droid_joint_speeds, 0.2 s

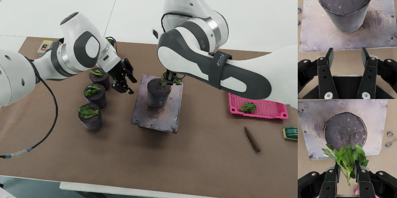R joints -3 12 45 -94 -10 104 -38, 483 -26 249, 2 0 -100, 99 -14 2, 26. L joints -26 -2 1 -123 -36 124 96, 494 124 173, -5 -49 -87, -99 11 0, 55. Camera -10 5 864, 54 6 -84, 9 -100 -1

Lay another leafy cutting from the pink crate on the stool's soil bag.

[0.22, 0.16, -0.05, 0.18, -0.11, -0.06, 0.08, 0.70, 0.00, 0.00, 0.00, 0.00, 0.00, 0.00, 0.00, 0.36]
